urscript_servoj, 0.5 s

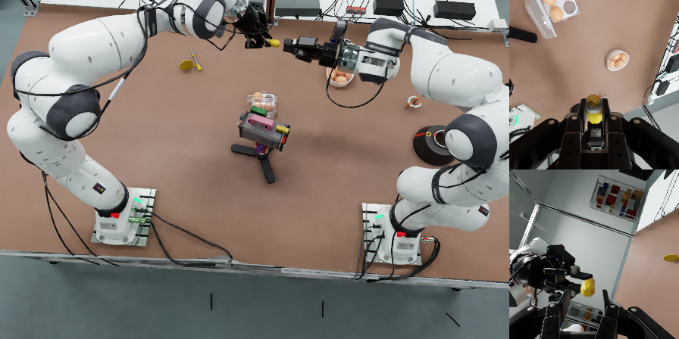R joints -28 -3 57 -133 121 116 -66, 470 -57 414, 19 98 2, 30 -4 -95, 46. L joints -31 4 -12 -105 -25 137 -103, 478 7 420, 16 -54 -83, 93 -20 30, 22. Camera -302 10 1276, 36 1 -93, 6 -100 1
servoj([-0.4933, -0.0501, 0.9975, -2.3234, 2.1055, 2.0330, -1.1601]) # right
rq_move(122) # right
servoj([-0.5372, 0.0714, -0.2064, -1.8333, -0.4349, 2.3859, -1.7982]) # left
rq_move(191) # left

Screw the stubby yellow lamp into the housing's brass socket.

servoj([-0.4935, -0.0651, 0.9956, -2.3311, 2.1081, 2.0277, -1.1557]) # right
servoj([-0.5252, 0.0780, -0.2171, -1.8203, -0.4211, 2.3769, -1.8114]) # left
rq_move(255) # left
